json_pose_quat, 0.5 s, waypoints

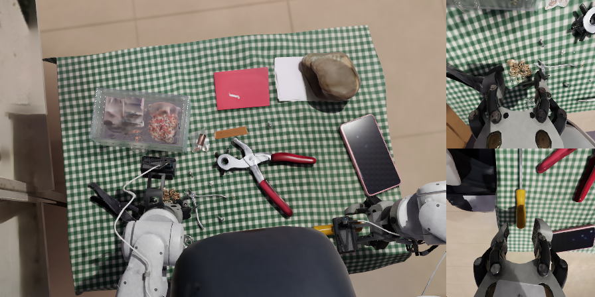R 175 -266 79, -1 43 -90, 100 1 -1, 49. L 283 117 26, 37 -7 -93, -19 -98 -1, 59. Camera 184 11 1301, 15 -2 -99, -14 -99 0
{"right": {"position": [0.175, -0.266, 0.079], "rotation": [0.158, -0.686, -0.693, -0.153], "gripper": 0.049}, "left": {"position": [0.283, 0.117, 0.026], "rotation": [0.016, 0.977, -0.094, 0.190], "gripper": 0.059}}

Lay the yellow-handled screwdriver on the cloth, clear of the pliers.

{"right": {"gripper": 0.051}, "left": {"position": [0.284, 0.117, 0.013], "rotation": [0.017, 0.977, -0.093, 0.190], "gripper": 0.060}}
